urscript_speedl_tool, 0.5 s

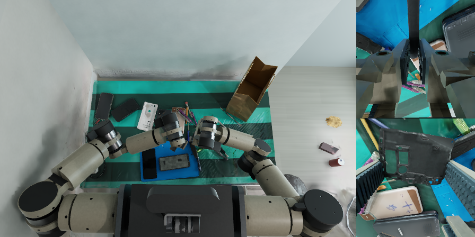R 100 1154 271, -9 99 5, -31 1 -95, 64. L 7 1141 243, 1 97 24, -86 -11 49, 9. Camera 1226, 1 95 30, 100 -1 0

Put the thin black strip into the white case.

speedl(in_tool([0.001, 0.000, 0.001, 0.00, 0.01, -0.01]), a=5) # right
rq_move(94) # right
speedl(in_tool([-0.016, 0.101, 0.042, -0.11, 0.02, -0.14]), a=5) # left
rq_move(255) # left
